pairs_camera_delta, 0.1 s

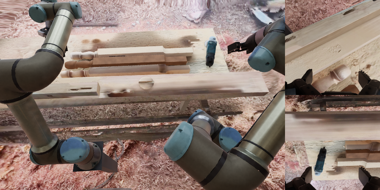R 457 -208 782, -2 2 100, -100 3 -2, 88. L -530 -253 1019, -18 76 62, -88 -41 24, 88. Camera 1017, -2 -48 -88

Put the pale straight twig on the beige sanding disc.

R: position x=+1 y=-2 z=+2 rotation rx=-0.2 ry=-0.1 rz=+0.1 | L: position x=+1 y=+1 z=+1 rotation rx=+0.0 ry=+0.0 rz=-0.1 grip=-1
